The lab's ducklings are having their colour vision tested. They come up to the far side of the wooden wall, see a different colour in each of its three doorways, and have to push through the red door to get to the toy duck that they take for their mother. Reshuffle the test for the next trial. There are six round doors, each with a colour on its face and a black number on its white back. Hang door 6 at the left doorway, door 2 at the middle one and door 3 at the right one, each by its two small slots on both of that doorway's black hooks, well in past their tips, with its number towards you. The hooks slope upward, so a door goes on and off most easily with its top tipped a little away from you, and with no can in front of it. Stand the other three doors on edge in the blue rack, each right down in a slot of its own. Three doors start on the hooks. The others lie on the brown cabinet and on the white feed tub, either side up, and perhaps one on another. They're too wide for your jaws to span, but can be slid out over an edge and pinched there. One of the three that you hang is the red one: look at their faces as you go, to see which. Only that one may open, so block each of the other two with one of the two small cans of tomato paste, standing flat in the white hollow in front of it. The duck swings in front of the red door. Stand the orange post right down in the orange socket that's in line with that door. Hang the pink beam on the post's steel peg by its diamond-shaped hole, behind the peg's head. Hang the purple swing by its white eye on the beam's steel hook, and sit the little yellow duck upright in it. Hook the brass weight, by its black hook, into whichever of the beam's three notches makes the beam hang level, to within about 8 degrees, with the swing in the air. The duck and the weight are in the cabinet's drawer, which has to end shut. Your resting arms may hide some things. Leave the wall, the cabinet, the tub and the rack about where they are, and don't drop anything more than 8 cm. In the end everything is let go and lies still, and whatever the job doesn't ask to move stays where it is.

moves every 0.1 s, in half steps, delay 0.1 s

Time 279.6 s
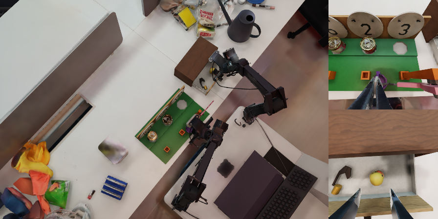C576 R573857399466590528564501576048 L534844317447570548567499574004

hold
L501494502
L501490504
L501492502
hold
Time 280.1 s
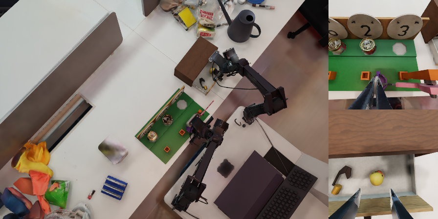C576 R573857399466590528564501576048 L534843317447570548567499574004

L503504503
L508506510
L510508511
L510508511
L510508511
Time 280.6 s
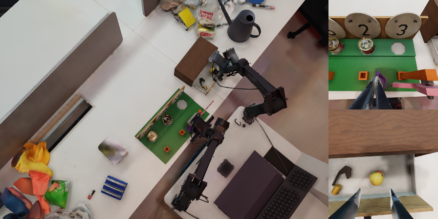C576 R573857399466590528564501576048 L535844319447570548567500574004

L508508512
L505506509
L505506509502504499497
L508508510501508497497
L506508506501508497497
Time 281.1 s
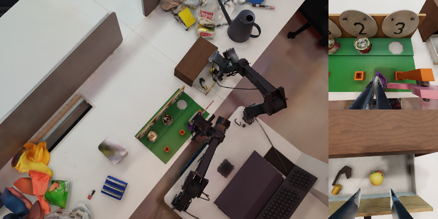C576 R573857399466590528564501576048 L537846321447570548568500574004

L506508506499522498497
L509510508499534498497
L510504509501528497497
L508498510501514497497
L506498504501506497497
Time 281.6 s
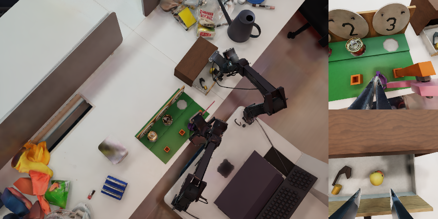C576 R573857399466590528564501576048 L537848321455570555578501563004

L505498502
L503498503
L503498501
hold
hold
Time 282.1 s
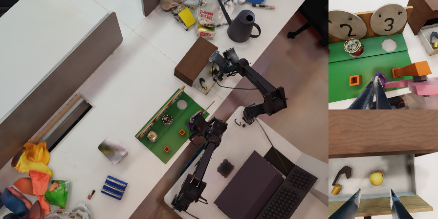C576 R573857399466590528564501576048 L538848322456570556579500562004

hold
hold
hold
L500500500500500500514
L500500500500500500513
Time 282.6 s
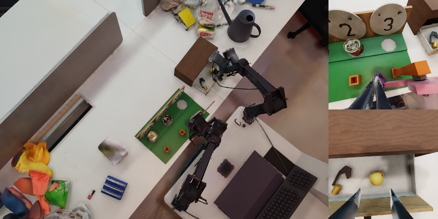C576 R573857399466590528564501576048 L538848322457570556579499561005

L500500500500500500510
hold
hold
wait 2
L506492494
L510484486
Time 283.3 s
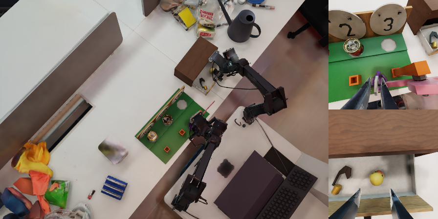C576 R573857399466590528564501576048 L538848322457570557579499561016

L520466472
L524454464
L512454473501516502500
L495462485497532503500
L487468505497542503500
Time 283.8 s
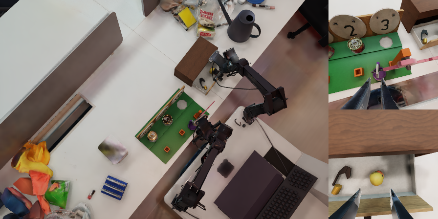C576 R573857399466590528564501576048 L542839316461570559583499556016

L491474516497544503500
L490480527499546503500
L488482532499548503500
R495512504 L488484538501548502500
R491526505 L489484542501548502500
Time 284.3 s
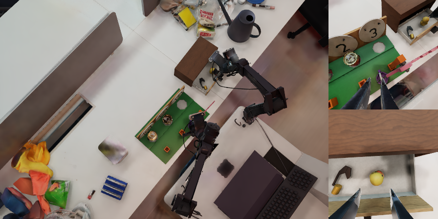C576 R573857399466590528564501577048 L537834320482572567597500526016

R487532506 L490488546500550500500
R488532508 L490488550502550499500
R487528513 L488492553502550499500
R489530512 L490494552502548499500
R491522511 L491496549504550499500
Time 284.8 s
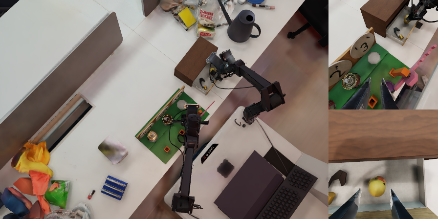C576 R570865400466590527564501577048 L531832331506572569600500491016

R494514508 L491498547502550499500
R496506506 L492500545502550499500
R499504503 L493502541501550497500
L495504535503550497500
L497506528503546497500
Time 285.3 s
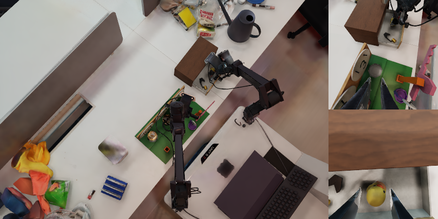C576 R569867401466590528564501577048 L526831342531571564590499457016

L501504516501532497500
R501500502500500500460 L506502513501532497500
R501500502500500500460 L505502513502534495500
R500500500500500500465 L502504512502532495500
R500500500500500500475 L503506503499520496500
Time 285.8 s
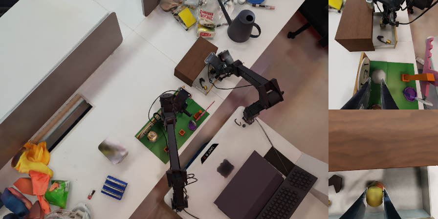C576 R569867401466590528564501577025 L523832348547569554576500435016

R500500500500500500475 L508502504501524496500
R500500500500500500475 L506502506502532495500
L505506502502530495500
L504508499501536496500
L506504500502542495500
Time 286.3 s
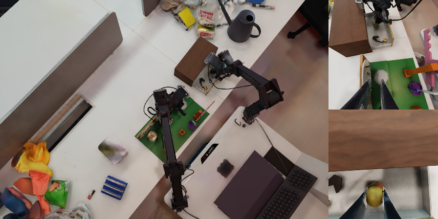C576 R569867401466590528564501577025 L522833350556569547563501423016

L509506495500532494500
L511504488497516492500
L512496492500506494500
L512494498500504494500
L510494499500502494500
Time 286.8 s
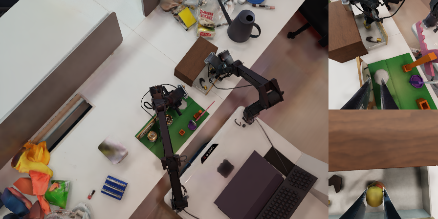C576 R569867401466590528564501577025 L522834350562568538551501414016

L510492499500502494500
L509498497
L506498498
hold
hold
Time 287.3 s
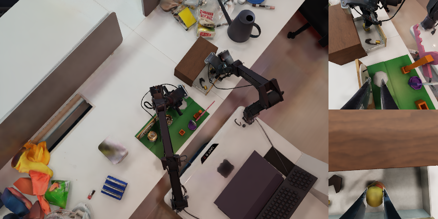C576 R569867401466590528564501577025 L523833350564567538550500414016

hold
hold
R509478495
R515458489
R512432479498498501490
R503420472
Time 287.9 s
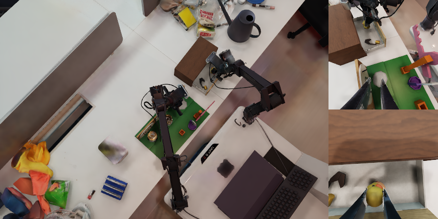C576 R571860400466590528564500576025 L523833350564567537550500414016

R488412453491494503490
R474410437486492503490
R482414417482494504490
R495418405482498504490
R513440407486504503490
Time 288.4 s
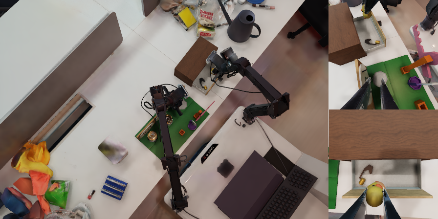C576 R567839386462590521561507579025 L523833350564567537550500414016

R520460417490506501490
R525472424492508501490
R519484451495506498490
R521494449497508499490
R524496439500510500490
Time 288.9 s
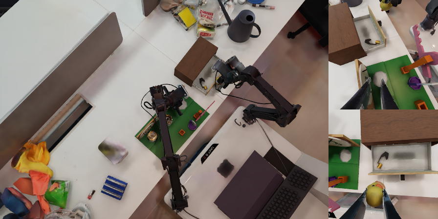C576 R570831372461590519563511577025 L523833350564567538550500414016

R530492426498512501490
R523498450497512499490
R521508451499514498490
R520512440502516499490
R523512431504520501490
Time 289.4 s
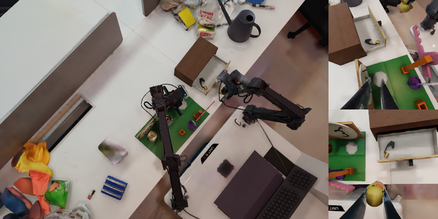C576 R574831355460589522567511574025 L523833350564567538550500414016

R521510457503520501490
R514518461504524501490
R508524449508526499490
R509528440511530501490
R509518465510528503490
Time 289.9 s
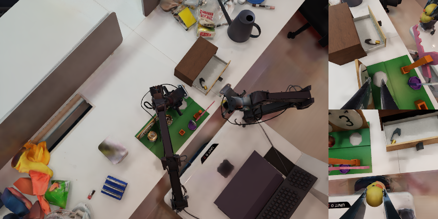C576 R576835339463588530573508567025 L523833350564567538550500414016

R499520471510530505490
R487528462515530506490
R481536451516530505490
R488522470513524506490
R479520475511524507490
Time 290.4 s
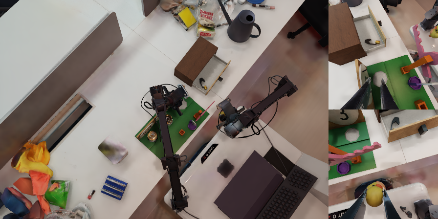C576 R574843328469585543584503554025 L523833350564567538550500414016

R465526472513524508490
R455532460515524507490
R468520473511516509490
R463520479513516506490
R452522478515518506490
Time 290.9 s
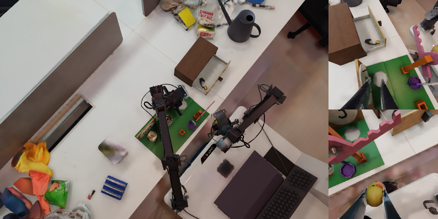C576 R567849320474581553591503541025 L523833350564567538550500414016

R444530473516520505490
R461518486513516506490
R459516491515514506490
R450518490516516503490
R446522489518516502490
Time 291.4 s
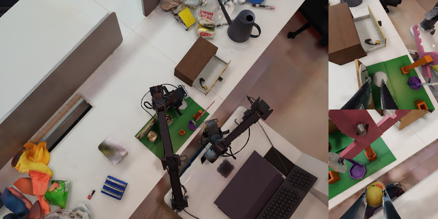C576 R556857313480576562596502528025 L523833350564567538550500414016

R462514494515512501490
R470506500513508502490
R473502503513508500490
R474502505513506500490
R481500506513504500490
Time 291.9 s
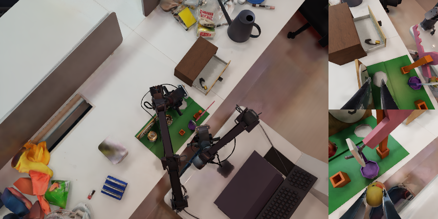C576 R546862309485572568598502519025 L523833350564567538550500414016

R485498507510504499490
R487496506510502499490
R490496508510502499490
R490496508510502499490
R490496508508502499490
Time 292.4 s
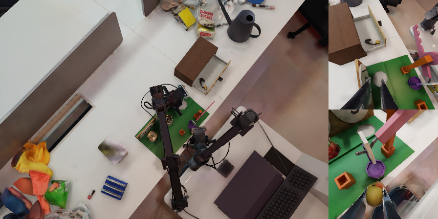C576 R542864308488570571599503515025 L523833350564567538550500414016

R492494509508502499490
R498492511508500497490
R500490513508498497490
R502490512508498497490
R502490512508498497490
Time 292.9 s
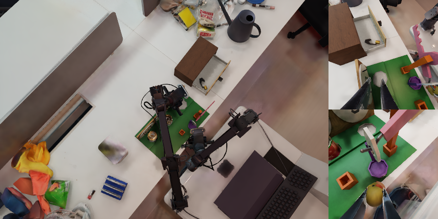C576 R541865308488569571599503513025 L523833350564567538550500414016

R502490512508498497490
R502490512508498497490
R501492508506498498490
R501496504
hold
hold
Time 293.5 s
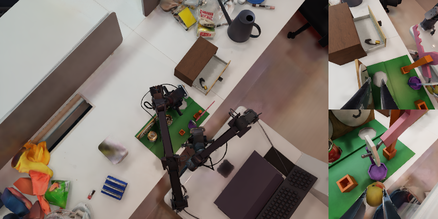C576 R541863309488567573599502514025 L523833350564567538550500414016

hold
R497502516
R495502534
R492502539
R488498534
R491500522
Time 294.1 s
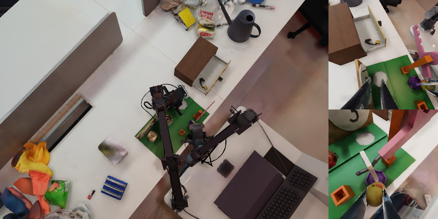C576 R540864315490566574599500514025 L523833350564567538550500414016

R493500517
R495500516
R495498510
R495498504
R496498499
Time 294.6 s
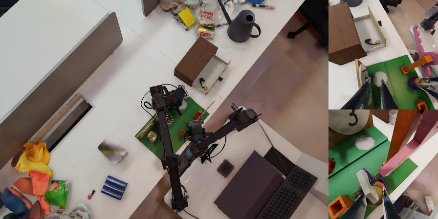C576 R540864319489567574599500514025 L523833350564567538550500414016

R497504499
R497510499
R497508499
R496510499
R498514501
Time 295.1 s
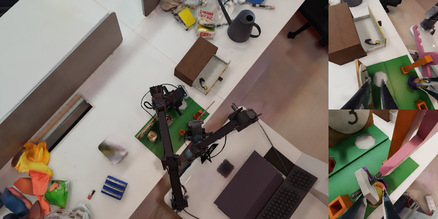C576 R540866319489567573599501514025 L523833350564567538550500414016

R498512501
R497506499
R497502499
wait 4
R498502501500500500516
R498502501500500500516
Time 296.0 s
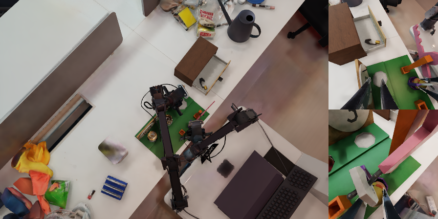C576 R539867319488567573599501514026 L523833350564567538550500414016

R500502500500500500513
hold
hold
hold
hold
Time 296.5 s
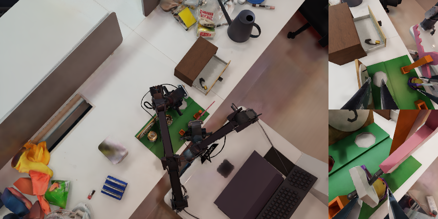C576 R539867319488567573599501514040 L523833350564567538550500414016

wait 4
R504482480
R508466461
R517436456493492504500
R524416464487486506500
R524400483480478509500
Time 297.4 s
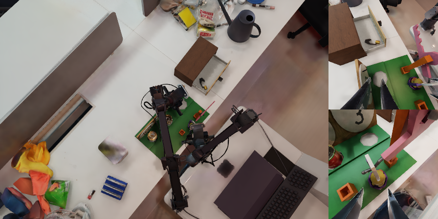C576 R541859313484568572598503519040 L523833350564567538550500414016

R525400498478472510500
R522406516476468510500
R518412523477466508500
R517422538479464505500
R515428552480462505500
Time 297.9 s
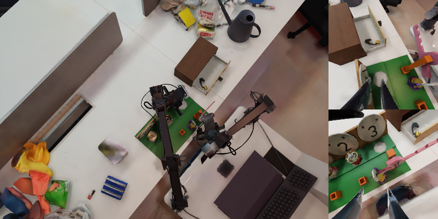C576 R547834317462577551590518541040 L523833350564567538550500414016

R512450559485466501505
R507468559489468499505
R505480559491468499500
R503490558493470498500
R499500559495472498500
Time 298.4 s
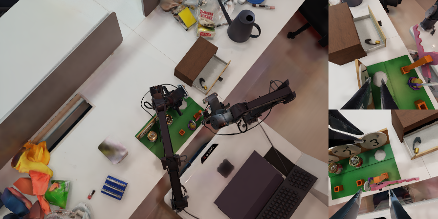C576 R551826332454581536581521555044 L523833350564567538550500414016

R500508561497472497500
R493500534496480501500
R491508530498480501500
R493520547497482499500
R495524561499482498500
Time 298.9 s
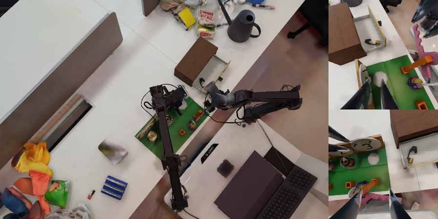C576 R554830348455585528574517565044 L523833350564567538550500414016

R490510533501484502500
R488514532501484502500
R490524546500486500500
R494534557501486497500
R488518534501486502500
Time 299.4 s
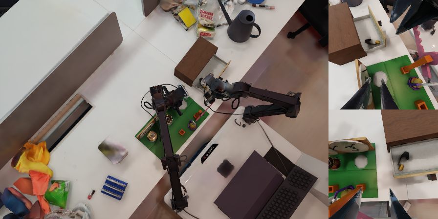C576 R555837358458587525570513570044 L523833350564567538550500414016

R486520534503488501505
R490532544502488499505
R493544555503488497500
R489522535503490501500
R486522534503490503500
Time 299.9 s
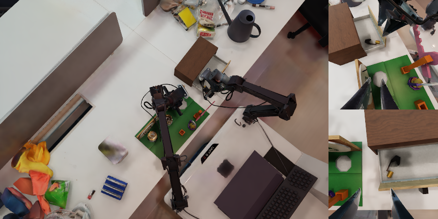C576 R557847370464590524567507574049 L523833350564567538550500414016

R488534540504490501500
R490542546504492499500
R487526536504492501500
R487518530503494503500
R488516525503494503500
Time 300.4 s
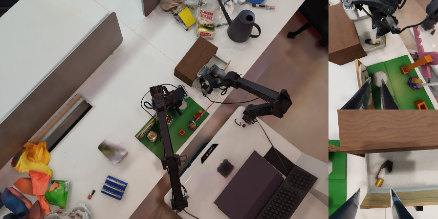C576 R558855377468592523564503577049 L523833350564567538550500414016

R489516523503496503500
R488512521501496504500
R487510519501496504500
R486506515502496506500
R486504513502496506500
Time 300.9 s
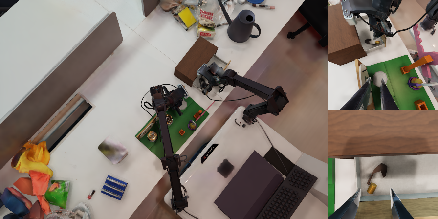C576 R559860381471593523563500578049 L523833350564567538550500414016

R487504513502496506500
R487506513502496506500
R487502511502498506500
R485498507500498506500
R487494506501498508500
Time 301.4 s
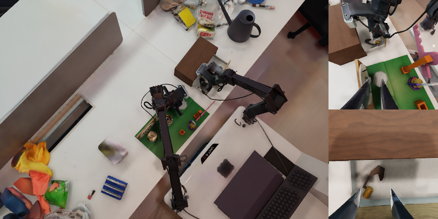C576 R559863382472593523562499578049 L523833350564567538550500414016

R487492506503498508500
R485492505503498508500
R486492503503498508500
R488494502500498506500
R492496501
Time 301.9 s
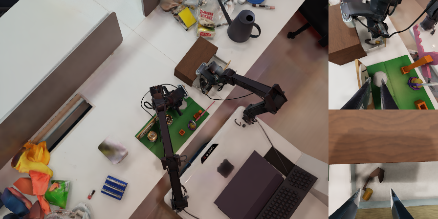C576 R558862383469592524562500579049 L523833350564567538550500414016

R496498499
hold
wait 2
R495512504
R492524507
R490534508
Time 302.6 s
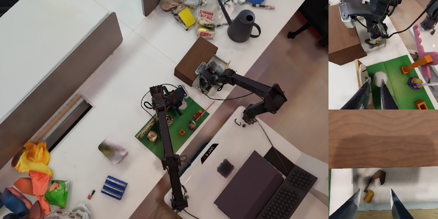C576 R557863384468592524562501579049 L523833350564567538550500414016

R491532505499498498500
R493522504
R495518504
R496518501
R498520501
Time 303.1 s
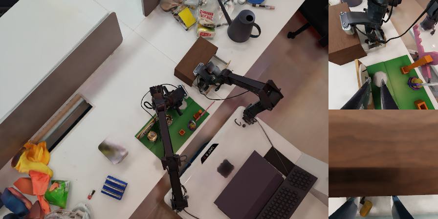C576 R555869385468592524561501579049 L523833350564567538550500414016

R498520501
R498514501
R498512501
R498514501
R500512500
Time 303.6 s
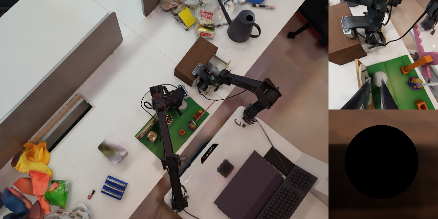C576 R554872386468592524561501579049 L523833350564567538550500414016

R502508499
R504504499
R504504499
R504504499500502500460
R504504499500502500460
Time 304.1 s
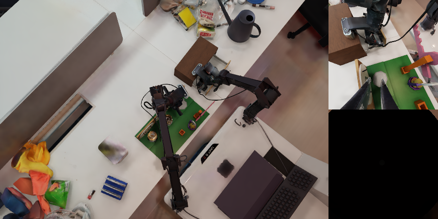C576 R554872386468592524561501579036 L523833350564567538550500414016

R504502499499500498464
R504502499499500498472
R504502499499500498472
R504502499499500498472
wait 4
R502488499
R500476500
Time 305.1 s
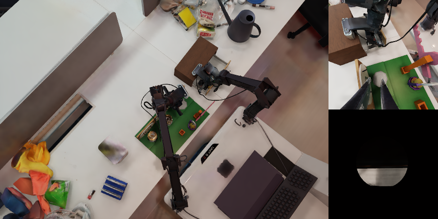C576 R554872385469592523561501579029 L523833350564567538550500414016

R497458503
R495450504
R493442504501500502483
R491436505
R492428501
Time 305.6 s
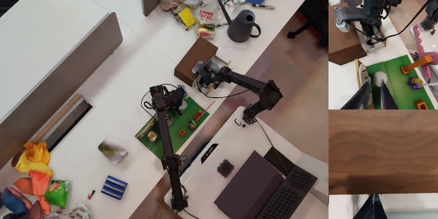C576 R554863386469593522561501579000 L523833350564567538550500414016

R500500500500500500500
R500500500
R498496501
R488480508504500505500
R492490507
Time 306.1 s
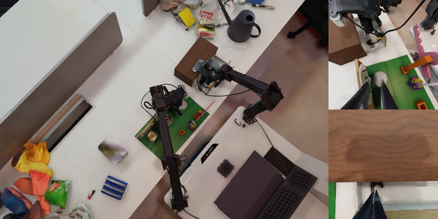C576 R554859385471593521561501580000 L523833350564567538550500414016

R494492506
R494492506
R491492505
R493494504
R496494506
R497496503
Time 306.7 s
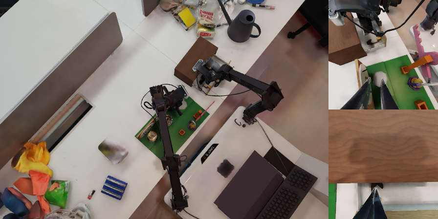C576 R553858386470593522561501580000 L523833350564567538550500414016

hold
hold
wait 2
R499508498500498500515
R501516497500498500515
R504522494499496498525
